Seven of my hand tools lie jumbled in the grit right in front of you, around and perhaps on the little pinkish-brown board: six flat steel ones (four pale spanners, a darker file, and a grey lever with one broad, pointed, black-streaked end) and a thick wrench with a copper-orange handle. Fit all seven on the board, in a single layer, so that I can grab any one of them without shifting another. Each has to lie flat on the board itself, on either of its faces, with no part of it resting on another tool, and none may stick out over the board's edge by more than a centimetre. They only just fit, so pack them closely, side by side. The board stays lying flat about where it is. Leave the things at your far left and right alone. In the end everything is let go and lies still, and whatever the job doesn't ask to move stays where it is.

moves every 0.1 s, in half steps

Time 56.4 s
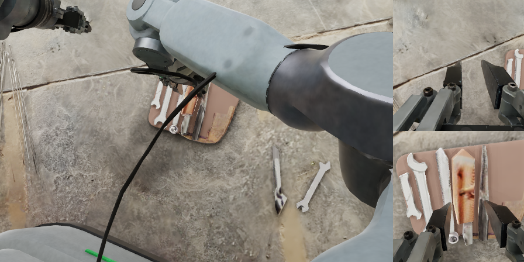C576 R469702309499600492597499476039e529578263 L424665333506596526597500476022e341550301

R517472478500496500500e541498479
R544486449502492499500e566502460
R558498426503490501500
R570502408503488501500
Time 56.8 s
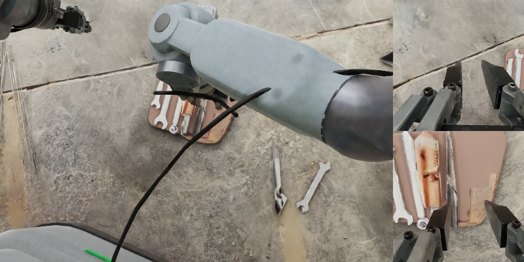C576 R481699299501600495598498481039e542576256 L424665333506596526597500476022e341550301

R571500405503486501500
R573498405503484501500
R573498409503486503500
R574504406503486501500
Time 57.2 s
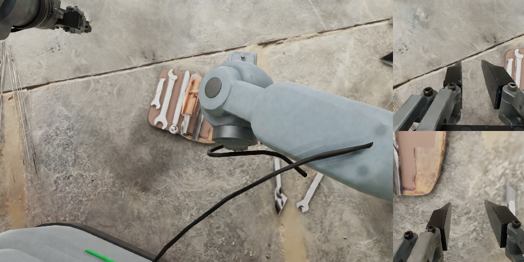C576 R498700281501600498600499491039e559571242 L424665333506596526597500476022e341550301

R576508408503486501500
R563518417503488501500
R557528429502492499500
R530528448
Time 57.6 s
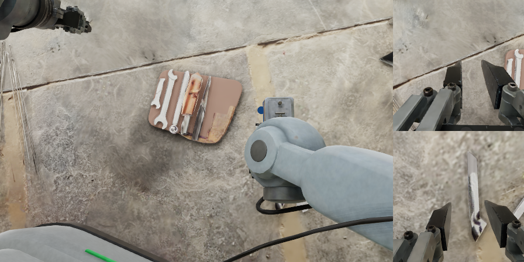C576 R511704267501600501600499499039e568567231 L424665333506596526597500476022e341550301

R521522463498496501500
R509512485
R508506492
R500502496
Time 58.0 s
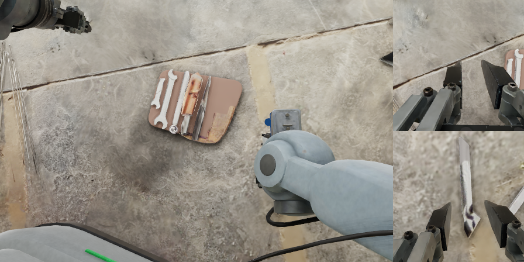C576 R513706264501600501600499500039e569567229 L424665333506596526597500476022e341550301

hold
hold
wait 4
R500506500500500500492
R500512500500500500492
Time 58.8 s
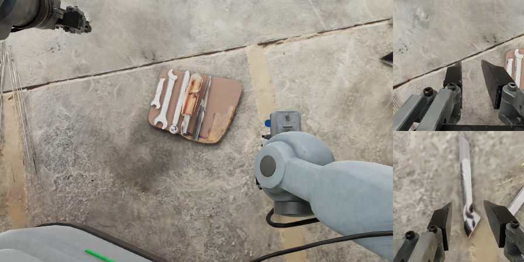C576 R513706263501600501600499501036e569567228 L424665333506596526597500476022e341550301

R500510500500500500494
R501510502
R501514502
R500510500
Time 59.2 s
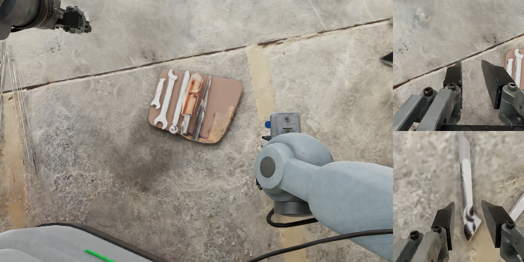C576 R513709263501600500600499501032e568569229 L424665333506596526597500476022e341550301

R500510500
R499512503e493502514
R499510503e495500513
R502508504
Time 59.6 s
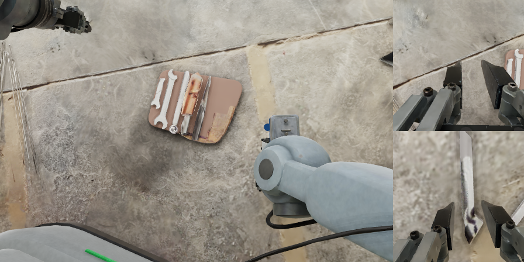C576 R513711263501600500600499501032e567569230 L424665333506596526597500476022e341550301

R502512506
R501510502
R500506500
R499504503
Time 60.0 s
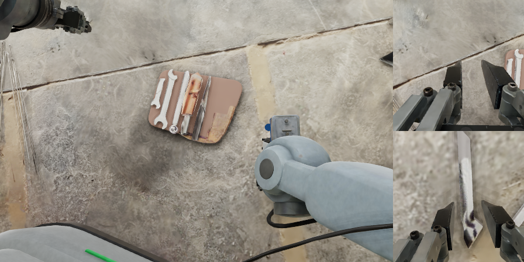C576 R513712263501600500600499501032e566570231 L424665333506596526597500476022e341550301

R499504503
R499504503
R499504503
R499504503
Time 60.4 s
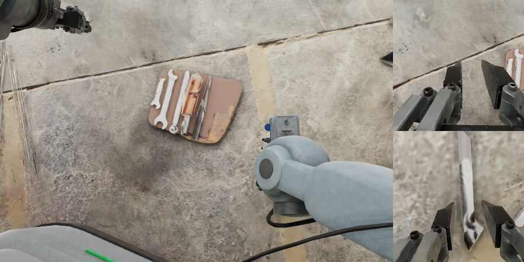C576 R513713263501600500600499501032e566570231 L424665333506596526597500476022e341550301

R499504503
R498504501
R498504501
R500500500
hold
R500498500
hold
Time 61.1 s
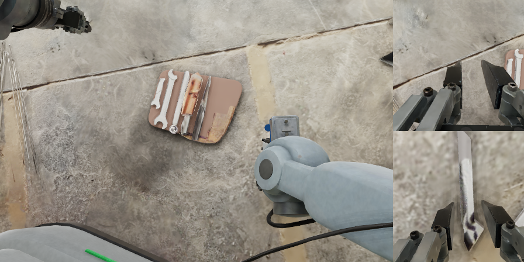C576 R513713263501600500600499501032e566571231 L424665333506596526597500476022e341550301

hold
hold
hold
R501500502500500500468
R501500502500500500468
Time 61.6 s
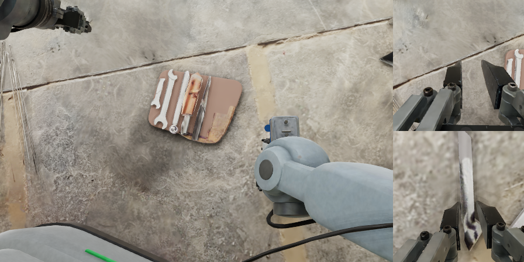C576 R513713263501600500600499501017e566570231 L424665333506596526597500476022e341550301

R501500502500500500481
R501500502500500500487
R500500500500500500487
R500500500500500500487
R500476500
R500452500
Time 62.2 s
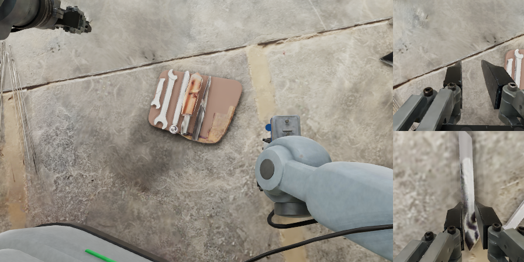C576 R514710263501600500600499501015e567569231 L424665333506596526597500476022e341550301

R488446514500502500490
R476450525501504502490
R458458554501508502490
R445466575501512502490
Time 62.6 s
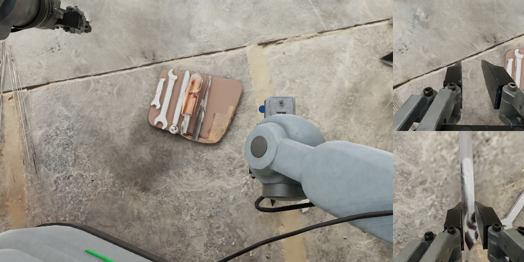C576 R508701269501600499600499495015e566567234 L424665333506596526597500476022e341550301

R435480594503514501490
R440494594502516499490
R440500594502516499490
R441502592502516499490
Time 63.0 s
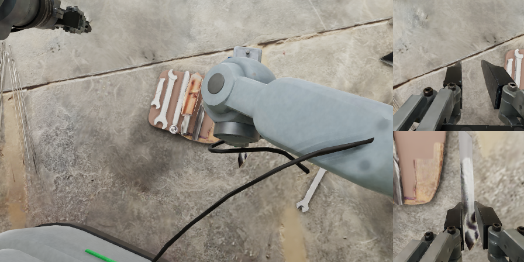C576 R494699288501600500599499485015e556571246 L424665333506596526597500476022e341550301

R450504582502514499490
R458506570500512500490
R475514545500510500490
R484518528500506500490e473524507
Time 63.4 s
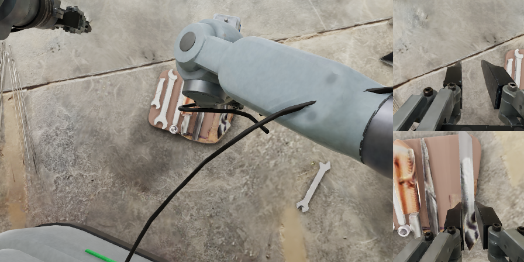C576 R487701301501600500597500478015e547575253 L424665333506596526597500476022e341550301

R495514509e487518499
R496504502
hold
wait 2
R500514500
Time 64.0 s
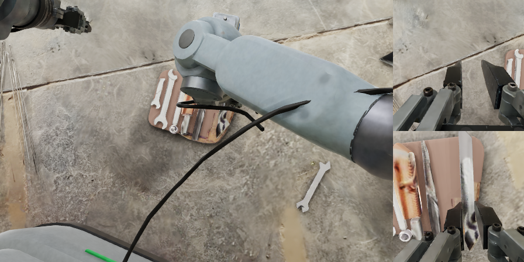C576 R486702302500600500597500477015e545577253 L424665333506596526597500476022e341550301

R499524498
R498526496
R498522496
R500518496
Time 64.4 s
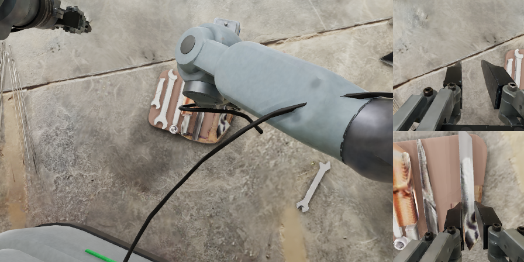C576 R486706301500600500597500477015e544579253 L424665333506596526597500476022e341550301

R500512496
R499512498
R498514501
R499516498
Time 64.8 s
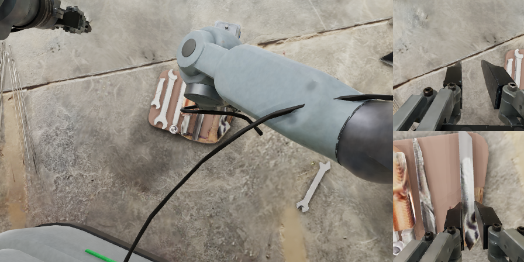C576 R486709301500600500597500477015e543580253 L424665333506596526597500476022e341550301

R499512498
R499506498
hold
hold
hold
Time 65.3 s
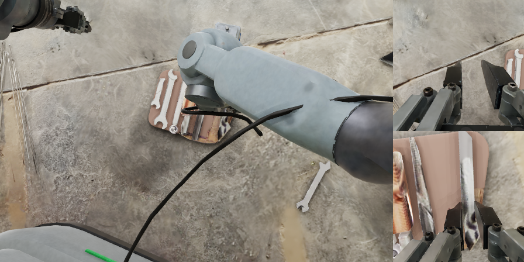C576 R486710301501600500597499477015e542581253 L424665333506596526597500476022e341550301

R497502499500498500514
R497500499500498500507
hold
hold
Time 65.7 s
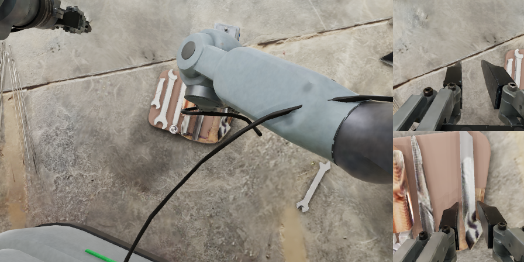C576 R486710301500600500597500477022e542581253 L424665333506596526597500476022e341550301

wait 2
R500494500
R500488500
R501474502
R502464504
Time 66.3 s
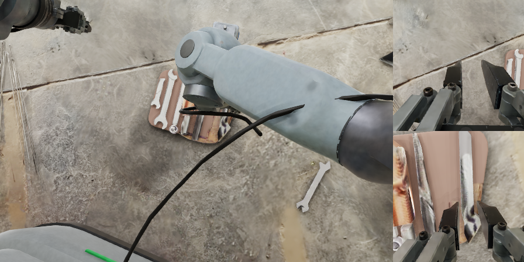C576 R486707300501600500597499478022e544579252 L424665333506596526597500476022e341550301

R511456495500502500500
R519454483500504500500
R545468462501510502500
R562482442501514502500
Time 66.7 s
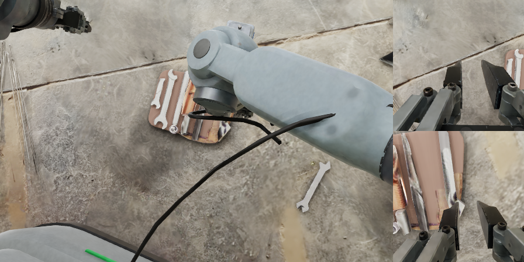C576 R491700297501600500597499474022e551575249 L424665333506596526597500476022e341550301

R580492428500516500500
R576496423500514500500e563490413
R577500420500514500500e558490406
R575500421501516502500
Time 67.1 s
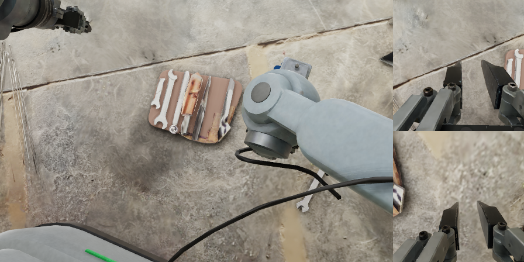C576 R511699280501600500592499462022e566571230 L424665333506596526597500476022e341550301

R577502425501516502500
R579508424500516500500
R568522430498514501500
R558530441498512501500
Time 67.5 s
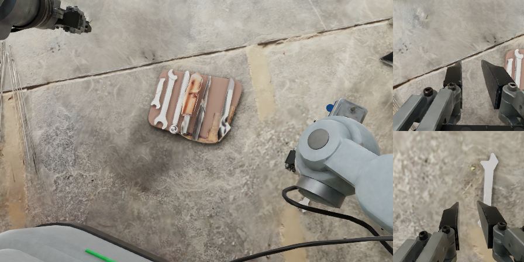C576 R526702265500600500588500452022e573567215 L424665333506596526597500476022e341550301

R542528461500508500500e507502460
R530522474e503506471
R511510491
R506502500
